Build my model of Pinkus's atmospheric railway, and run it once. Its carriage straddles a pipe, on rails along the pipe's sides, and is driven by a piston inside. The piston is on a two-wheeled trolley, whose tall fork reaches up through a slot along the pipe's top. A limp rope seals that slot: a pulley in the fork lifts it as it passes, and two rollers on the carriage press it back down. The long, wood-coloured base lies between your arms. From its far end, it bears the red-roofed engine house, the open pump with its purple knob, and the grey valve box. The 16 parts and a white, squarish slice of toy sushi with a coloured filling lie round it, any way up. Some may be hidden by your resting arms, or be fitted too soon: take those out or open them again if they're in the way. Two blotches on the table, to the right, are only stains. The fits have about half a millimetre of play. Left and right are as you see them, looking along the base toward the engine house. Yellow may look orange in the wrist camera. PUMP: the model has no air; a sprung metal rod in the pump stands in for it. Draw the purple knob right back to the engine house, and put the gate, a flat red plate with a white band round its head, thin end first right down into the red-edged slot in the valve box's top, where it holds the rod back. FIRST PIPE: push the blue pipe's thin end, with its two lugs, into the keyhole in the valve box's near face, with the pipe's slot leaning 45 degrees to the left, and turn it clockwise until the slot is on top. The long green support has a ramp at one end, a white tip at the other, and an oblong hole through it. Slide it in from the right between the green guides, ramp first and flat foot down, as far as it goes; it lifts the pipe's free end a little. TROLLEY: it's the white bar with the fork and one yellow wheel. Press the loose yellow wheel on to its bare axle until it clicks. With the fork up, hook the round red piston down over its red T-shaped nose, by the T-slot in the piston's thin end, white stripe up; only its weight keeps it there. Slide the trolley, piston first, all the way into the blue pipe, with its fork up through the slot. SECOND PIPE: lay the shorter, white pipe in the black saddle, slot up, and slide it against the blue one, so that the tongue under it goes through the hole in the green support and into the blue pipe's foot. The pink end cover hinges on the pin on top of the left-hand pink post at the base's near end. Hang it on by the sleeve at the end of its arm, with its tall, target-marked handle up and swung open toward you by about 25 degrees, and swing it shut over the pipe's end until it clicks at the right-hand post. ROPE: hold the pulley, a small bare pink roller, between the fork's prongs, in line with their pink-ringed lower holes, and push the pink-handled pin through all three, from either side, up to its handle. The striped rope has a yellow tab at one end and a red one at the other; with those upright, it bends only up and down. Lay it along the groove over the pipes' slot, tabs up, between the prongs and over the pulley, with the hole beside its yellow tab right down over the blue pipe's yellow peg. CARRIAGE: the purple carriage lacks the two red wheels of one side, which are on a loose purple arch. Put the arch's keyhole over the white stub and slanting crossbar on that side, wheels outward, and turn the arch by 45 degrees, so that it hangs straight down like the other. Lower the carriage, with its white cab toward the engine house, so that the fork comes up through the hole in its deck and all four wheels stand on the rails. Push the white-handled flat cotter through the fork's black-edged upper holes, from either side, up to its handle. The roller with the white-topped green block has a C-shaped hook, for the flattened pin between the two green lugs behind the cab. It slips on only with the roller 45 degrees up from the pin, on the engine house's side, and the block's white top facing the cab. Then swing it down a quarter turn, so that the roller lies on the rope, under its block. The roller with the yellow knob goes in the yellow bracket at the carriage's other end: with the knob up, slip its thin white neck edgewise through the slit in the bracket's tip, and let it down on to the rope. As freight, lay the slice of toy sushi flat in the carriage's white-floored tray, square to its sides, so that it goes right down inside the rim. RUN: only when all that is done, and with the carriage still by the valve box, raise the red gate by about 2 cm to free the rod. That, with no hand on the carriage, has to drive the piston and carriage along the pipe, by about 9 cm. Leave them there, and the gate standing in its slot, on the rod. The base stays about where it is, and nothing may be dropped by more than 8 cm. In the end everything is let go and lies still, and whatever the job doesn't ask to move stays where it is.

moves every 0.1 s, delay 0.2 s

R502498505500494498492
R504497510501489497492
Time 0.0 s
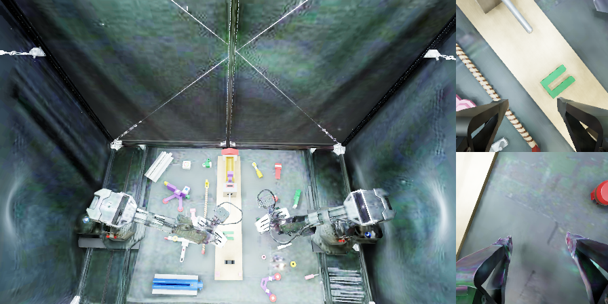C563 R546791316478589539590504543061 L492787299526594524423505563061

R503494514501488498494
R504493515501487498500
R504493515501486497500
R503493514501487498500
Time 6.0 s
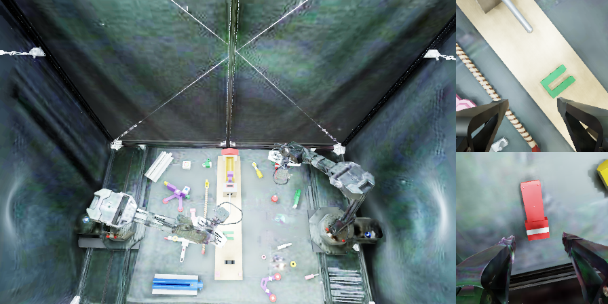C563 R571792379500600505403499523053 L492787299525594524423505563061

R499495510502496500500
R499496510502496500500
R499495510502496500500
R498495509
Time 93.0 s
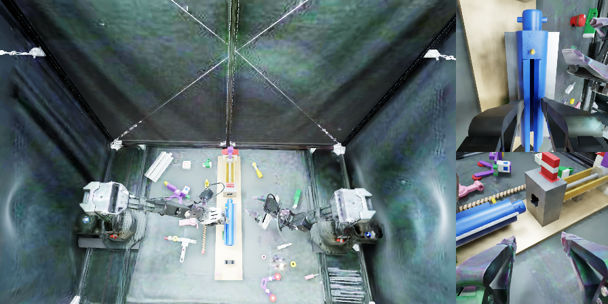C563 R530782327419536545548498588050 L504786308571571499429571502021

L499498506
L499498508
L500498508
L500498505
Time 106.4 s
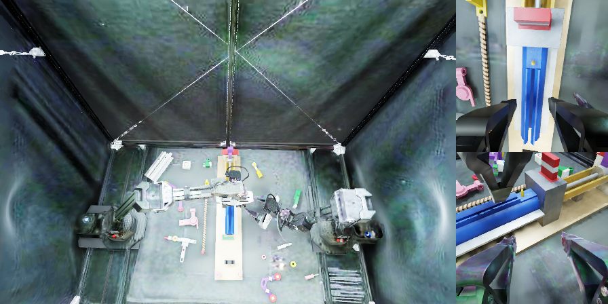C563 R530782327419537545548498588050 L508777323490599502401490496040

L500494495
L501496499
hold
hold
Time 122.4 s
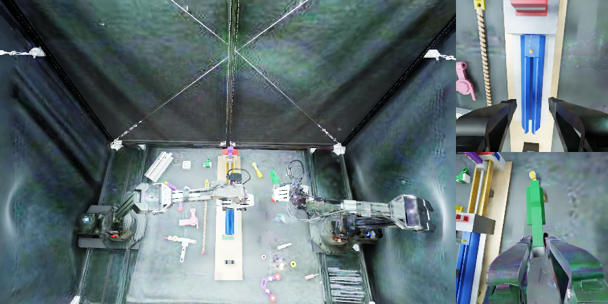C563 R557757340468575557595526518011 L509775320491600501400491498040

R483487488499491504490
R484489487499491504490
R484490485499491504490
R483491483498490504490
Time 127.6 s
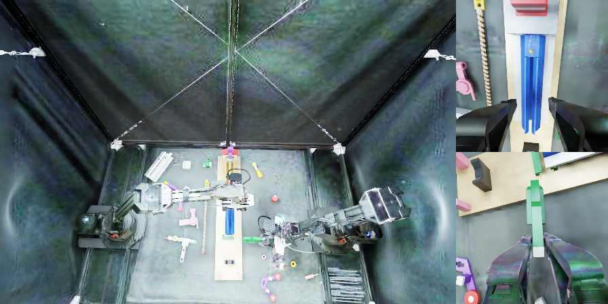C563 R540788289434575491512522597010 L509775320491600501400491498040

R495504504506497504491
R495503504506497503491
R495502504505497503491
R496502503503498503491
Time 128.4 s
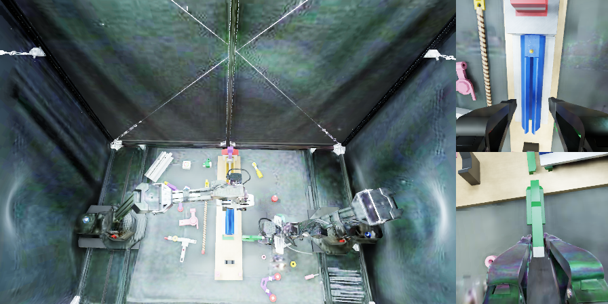C563 R540792292432573496506511599010 L509775320491600501400491498040

R496501504504498502491
R496501505504499503491
R496501505504499503491
R496501505504498503491
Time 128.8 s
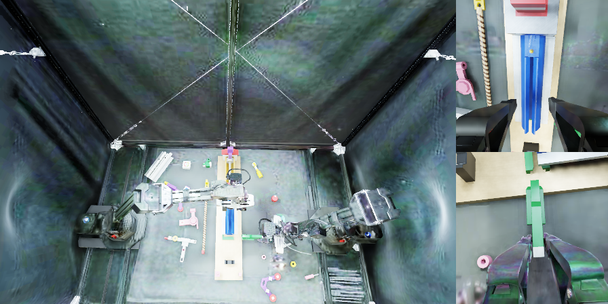C563 R540793293431573498504506600011 L509775320491600501400491498040

R496501505504498503491
R496501505504499502491
R496499503503500502491
R497498501
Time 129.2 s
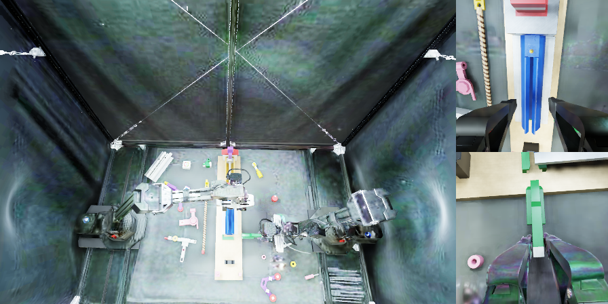C563 R540794295430572500501502600011 L509775320491600501400491498040

R496497500
R496497499
R496497499
R496498498
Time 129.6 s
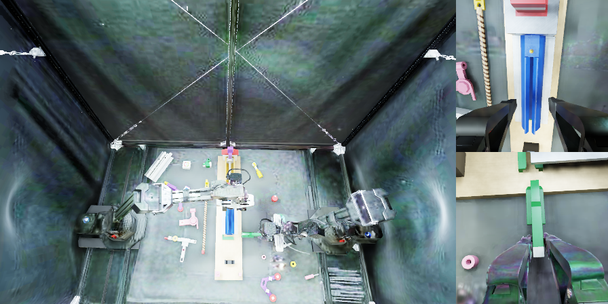C563 R540794296430571502502500600011 L509775320491600501400491498040

R497498498
R498499499
R498499499
R498499500
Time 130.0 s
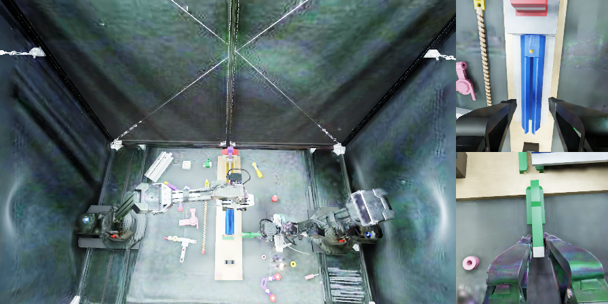C563 R540794295430571501502500600011 L509775320491600501400491498040

R498499500
R498499500
R498499500
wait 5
R498501500
R496501500500499500491
R494501500
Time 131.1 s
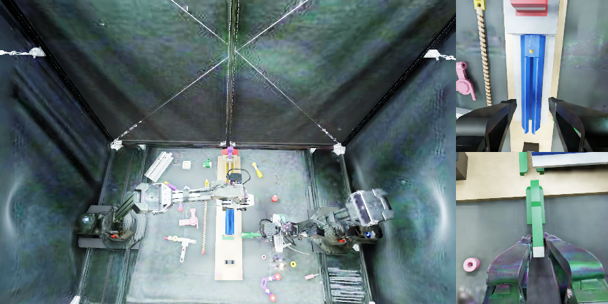C563 R539794295429571501502500600011 L509775320491600501400491498040

R495501501
R495502502499500500491
R496502502
R495502503
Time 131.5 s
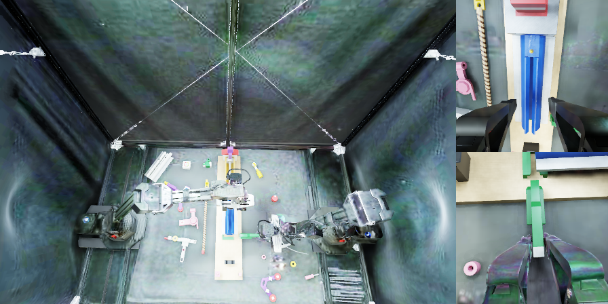C563 R538794294429571500500499600011 L509775320491600501400491498040

R495502502
R494501502
R495501502
R494501502499500501490
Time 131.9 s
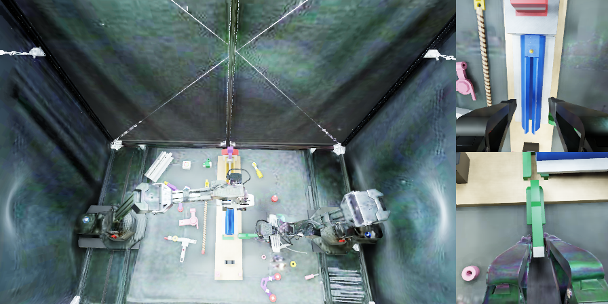C563 R536795295429571499499500600011 L509775320491600501400491498040

R495502503
R496501503
R498500502
R499500502
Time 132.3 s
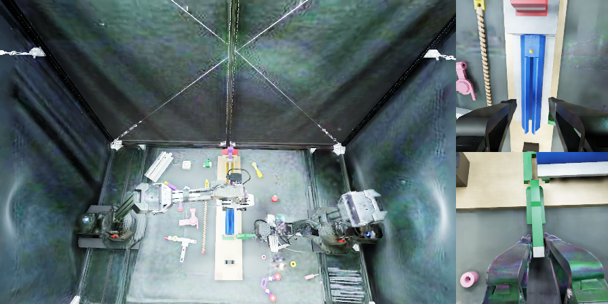C563 R534796295429570498498501600011 L509775320491600501400491498040

R500500502
R501500502
R500499502
R500499502
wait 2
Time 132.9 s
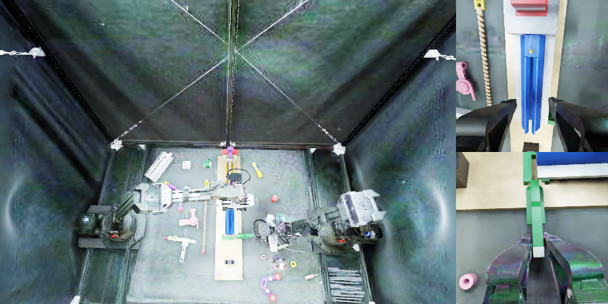C563 R534796295429570498498501600011 L509775320491600501400491498040

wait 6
R501500501499501499490
hold
hold
hold
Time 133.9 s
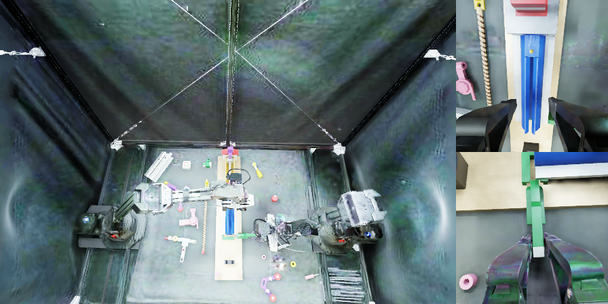C563 R534796295429570499499501600011 L509775320491600501400491498040

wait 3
R500501500501500498490
R499502500
R497502500
R497502499
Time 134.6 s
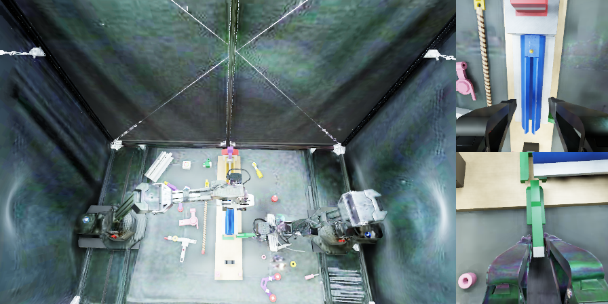C563 R534796295430571499500501600011 L509775320491600501400491498040

R496503499
R495503499
R496502499
R497502500
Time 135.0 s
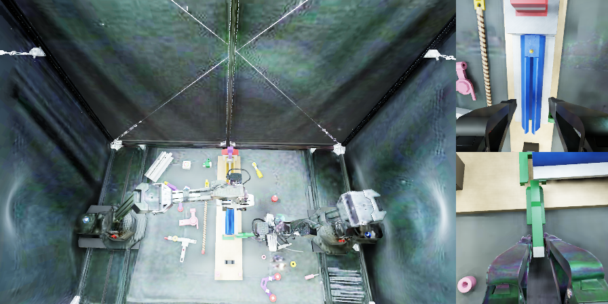C563 R533796295430572499500501600011 L509775320491600501400491498040

R496502499
R496502500
R496502500
R495501500
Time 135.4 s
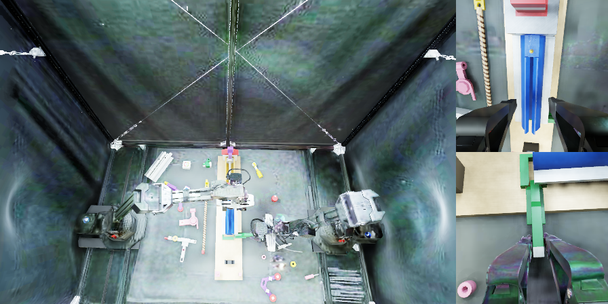C563 R532796295430571499500501600011 L509775320491600501400491498040

R496502500
R497501501
R498501500
hold
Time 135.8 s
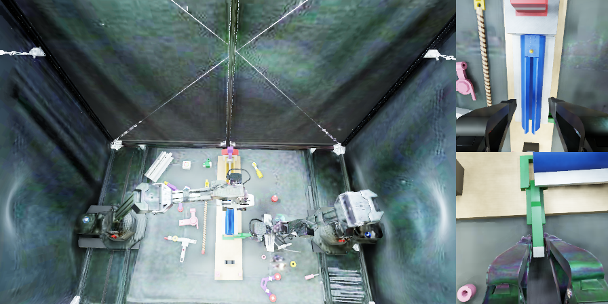C563 R531796295430572499500501600011 L509775320491600501400491498040

R499502501
hold
hold
hold
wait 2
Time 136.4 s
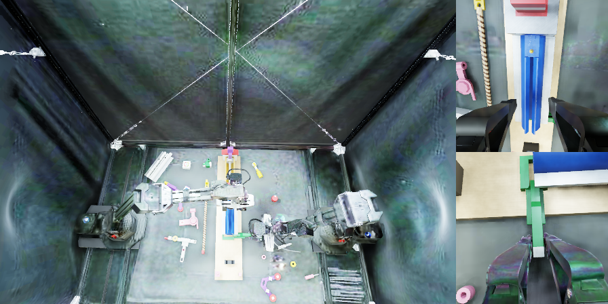C563 R530797295430572499500501600011 L509775320491600501400491498040

R498500500500501500505
R495500500
R494499500
R493499500
R493499500
R492499500
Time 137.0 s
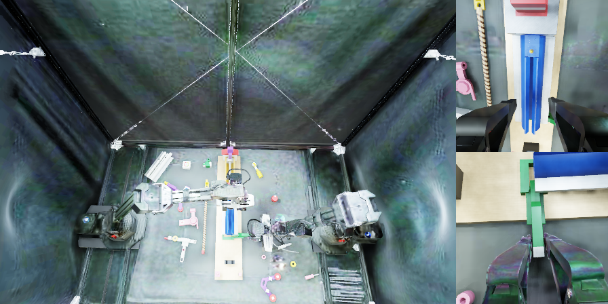C563 R529797295430572500500500600011 L509775320491600501400491498040

R492498500
R492499500
R493499500
R494499500
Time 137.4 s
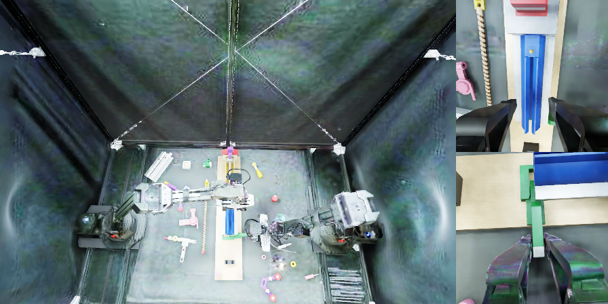C563 R526797295430572500500501600011 L509775320491600501400491498040

R494499500
R494499500
R495499500
R495499501
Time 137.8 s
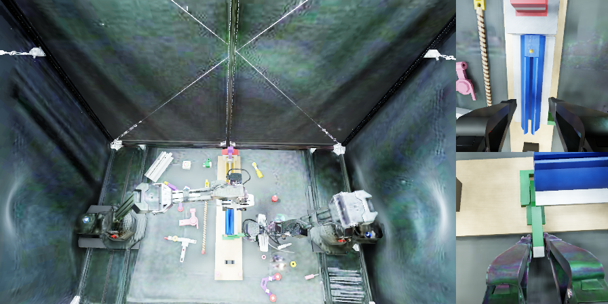C563 R524797295430572500500501600011 L509775320491600501400491498040

R494499500
R494499500
R495499500
R494498500
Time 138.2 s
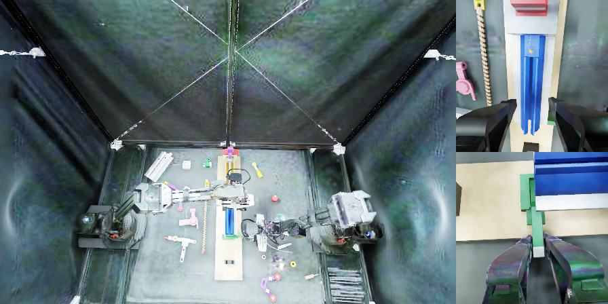C563 R523797295430572500500501600011 L509775320491600501400491498040

R494499500
R494499500
R495499500
R496498500
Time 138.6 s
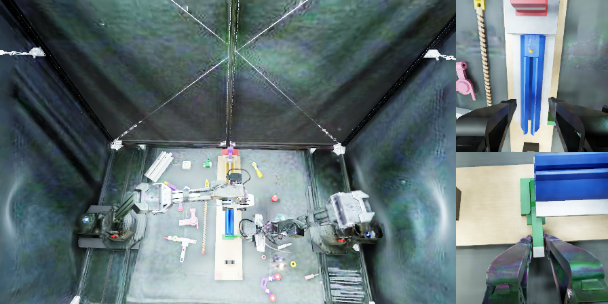C563 R521797295431572500500501600011 L509775320491600501400491498040

R498498500
R498498500
R497498500
R497498500
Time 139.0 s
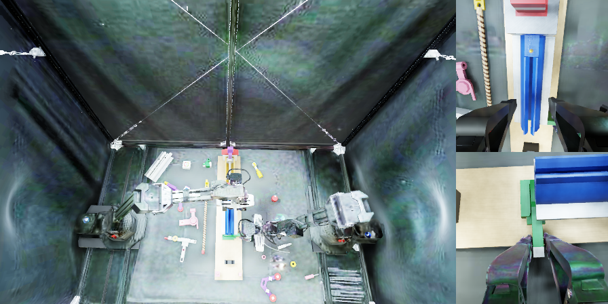C563 R520797295431572500500501600011 L509775320491600501400491498040

R498498501
R498498500
R498498500
R498499500
R498498500
hold
hold
R498498500
R498498500
R498498500
R498498500
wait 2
R498498500
R498498500
hold
R498498500
hold
R499499500500500501520
R499499500500500501520
R502501500499500500513
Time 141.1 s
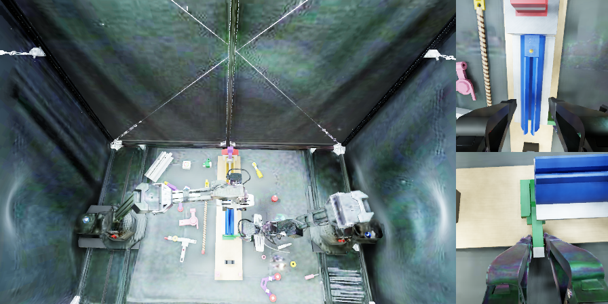C563 R520797295431572500500501600014 L509775320491600501400491498040

R505503499
R509499499
R513495500
R512495500
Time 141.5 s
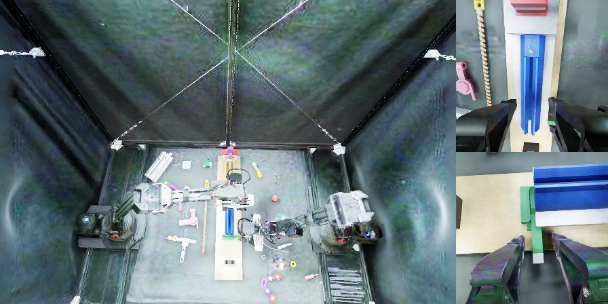C563 R519796296429571499500501600029 L509775320491600501400491498040

R513493499
R515492499
R517490499
R518490499
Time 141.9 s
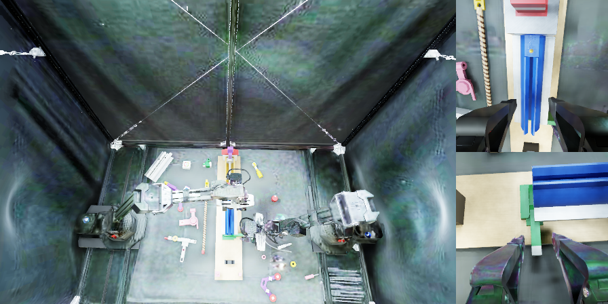C563 R521793296429571499501501600029 L509775320491600501400491498040

R515494499
R510499498
R507502498
R507503498
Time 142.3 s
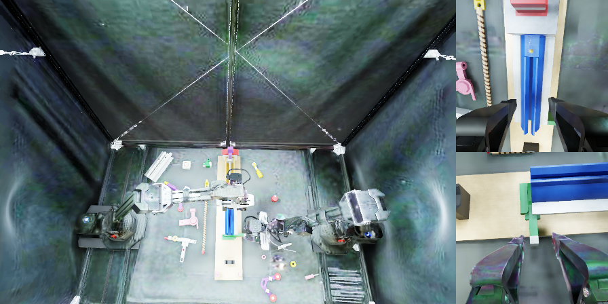C563 R525789296429571500501501600029 L509775320491600501400491498040

R507503498
R506503498
R504503497
R502501497
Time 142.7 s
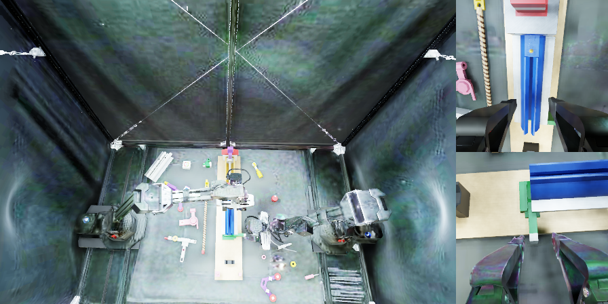C563 R526789296430571500501502600029 L509775320491600501400491498040

R502501499
R501500500
hold
hold
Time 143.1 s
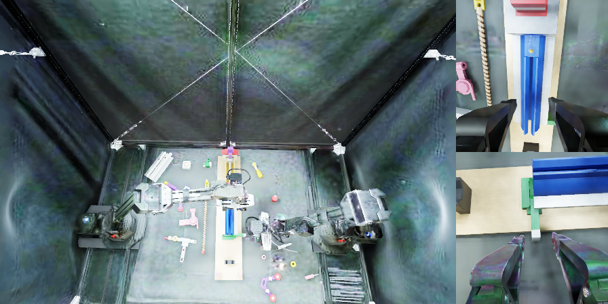C563 R526790296430572499500501600029 L509775320491600501400491498040

hold
L500491500500507497492
L500482500500514494492
L498474498500519492495
L495470496501520491500
L490477491501521493500
L486484487500522496500
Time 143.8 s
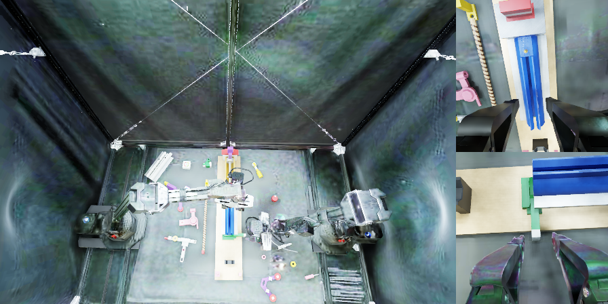C563 R527790296430572499500501600029 L509770320497600502401497515033

L483491484500523498500
L482494483500522499500
L482495482500522499500
L482496483500522499500
